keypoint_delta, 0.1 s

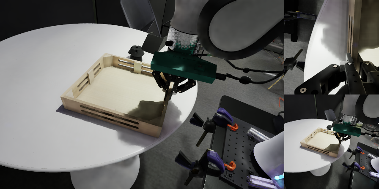R 120 333 359, 0 100 0, -96 0 29, 10. Camera 375, 7 68 73, 99 -10 0

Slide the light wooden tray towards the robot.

R540493479491500505510500498
